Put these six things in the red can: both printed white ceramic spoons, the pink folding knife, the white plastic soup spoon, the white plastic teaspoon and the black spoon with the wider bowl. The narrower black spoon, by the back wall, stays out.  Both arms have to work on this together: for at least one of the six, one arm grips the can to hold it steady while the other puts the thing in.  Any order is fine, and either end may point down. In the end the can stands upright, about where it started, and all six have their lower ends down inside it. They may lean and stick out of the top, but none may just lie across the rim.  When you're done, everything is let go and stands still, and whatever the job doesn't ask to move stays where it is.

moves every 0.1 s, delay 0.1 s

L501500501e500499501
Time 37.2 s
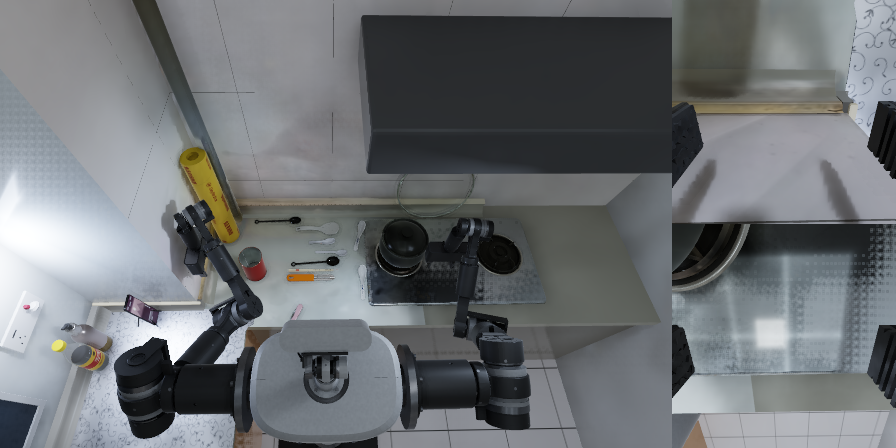C559 R604827402501600500600499499080e612809337 L384815395498600498503498400080e431790346

R499502498 L502503502498501499500e500498502
R499502497 L505504505496503499500e499495505
R500501498 L508504509494505499500e500492508
R500502498 L511504512492506498500e500488510
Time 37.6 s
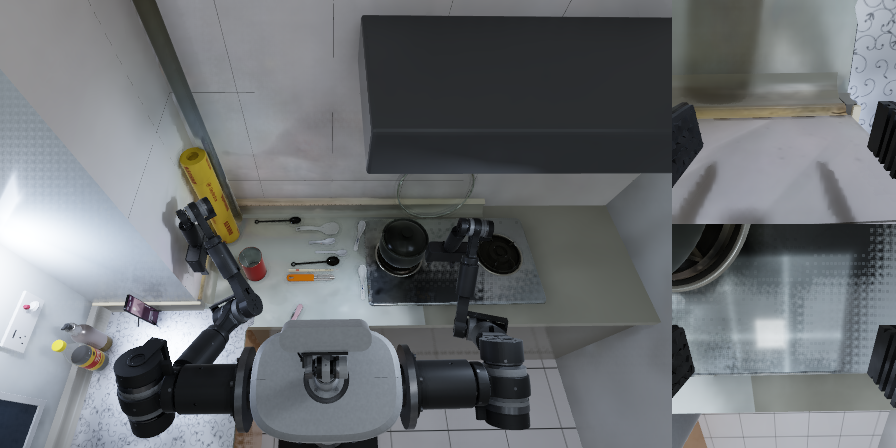C559 R604827402501600500600499499080e612809337 L385815398499600495501495400080e431789347

R499502498 L514504514491507498500e500485513
L517503516491509498500e500483513
L520501517490510498500e500480515
L522499517489511499500e501477516
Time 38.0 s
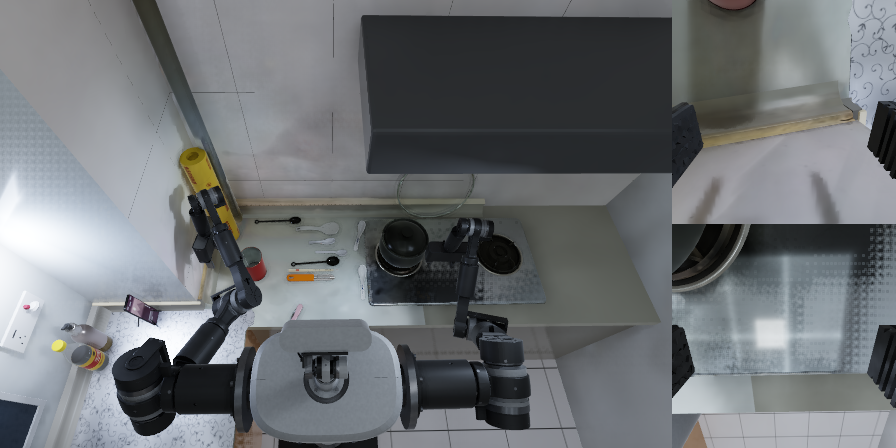C559 R604827402501600501600499499080e612809337 L392816405500598481488481403080e431781353

L524498517489513499500e501475516
L526496516489514499500e501473516
L528493515488515500500e500471516
L529491514488516501500e500469516
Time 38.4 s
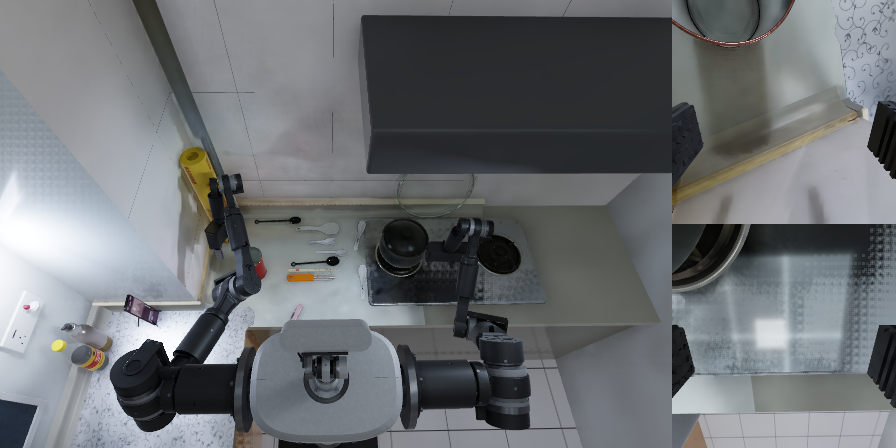C559 R604827402501600501600499499080e612809337 L403814413494594465469465411080e432769360

L528488511489517501500e500469514
L529486509490518501500e501468513
L528485506490519502500e501467512
L527483504491519503500e501467510
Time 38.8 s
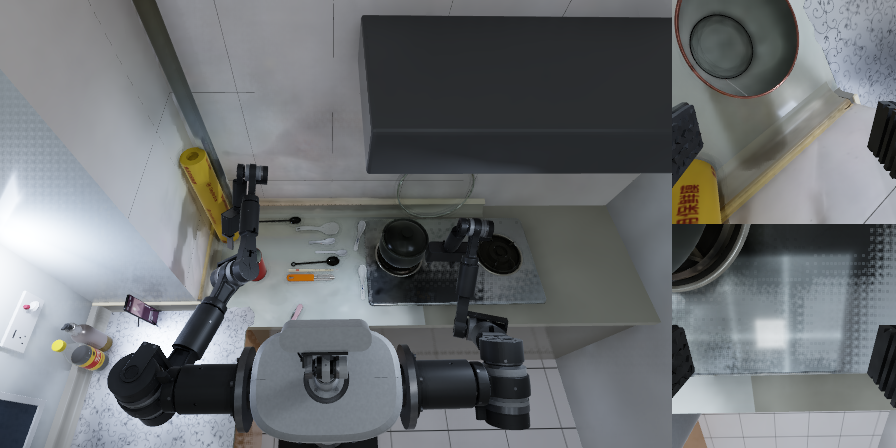C559 R604827402501600501600499499080e612809337 L414808417481587455450452428080e432756366

L526482502491518503500e500468509
L525482499492518503500e500468508
L521481498493518504500e501471506
L521483496493517503500e500473505
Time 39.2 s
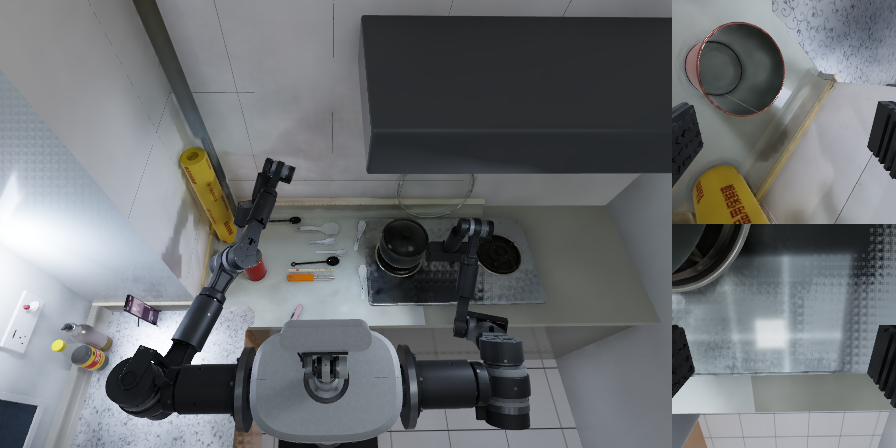C559 R604827402501600501600499499080e612809337 L423802417466581452438443446080e432744369

L514481495495516505500e501475503
L509481496496514506500e501480501
L516489493495513501500e499480502
L512490494496511503500e500481501
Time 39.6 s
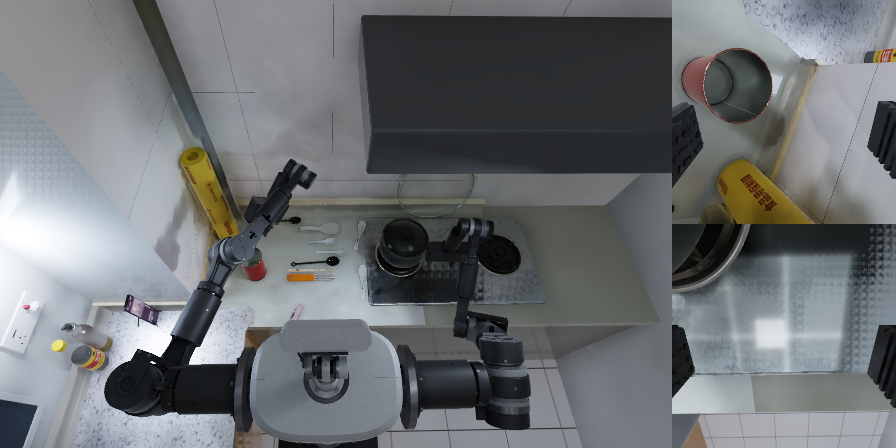C559 R604827402501600501600499499080e612809337 L430794416451575456432435465080e432734370

L506490495497509503500e500485501
L504493496498507503500e495489502
L504498496498504500500e496494501
L501500498e497498501
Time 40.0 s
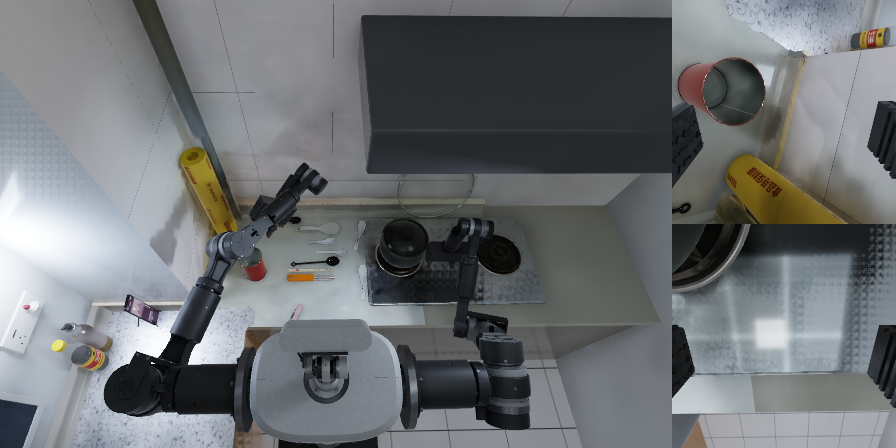C559 R604827402501600501600499499080e612809337 L433790414443572460432431475080e433728370

L501502499
L500503499
L500503498
L500502498
